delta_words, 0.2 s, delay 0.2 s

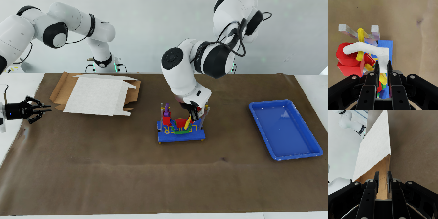R -550 783 554, 81 40 43, -6 78 -62, 18. L 149 685 453, 35 94 4, 11 0 -99, 14. Camera 876, 2 82 58, 100 -2 0

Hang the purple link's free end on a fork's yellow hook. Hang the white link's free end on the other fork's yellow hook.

R down 6 near 3 tipaway 2 ccw 1 close 1 L down 4 away 5 tipaway 1 ccw 1 tipleft 1 close 14
